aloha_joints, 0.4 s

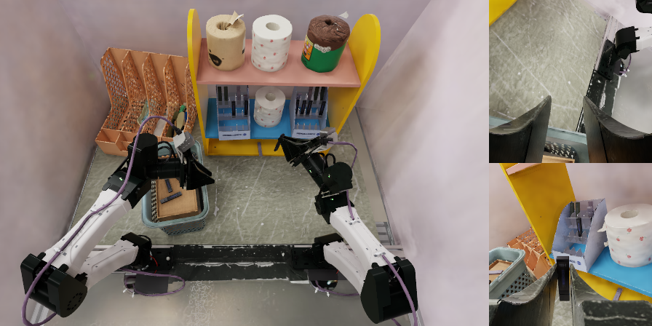R joints 13 50 24 42 -22 24, 295 -157 297, 78 56 26, 62 -73 -29, 13. L joints -26 54 46 -13 50 -8, 189 70 257, 22 -95 -24, -86 -30 41, 35. Camera -178 -8 951, 51 -3 -86, -1 -100 3
[-0.446, 0.942, 0.797, -0.230, 0.879, -0.137, 0.39, 0.235, 0.871, 0.411, 0.737, -0.376, 0.415, 0.14]

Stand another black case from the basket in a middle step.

[-0.453, 0.898, 0.910, -0.596, 0.702, 0.111, 0.39, 0.120, 1.000, 0.516, 0.741, -0.238, 0.275, 0.00]
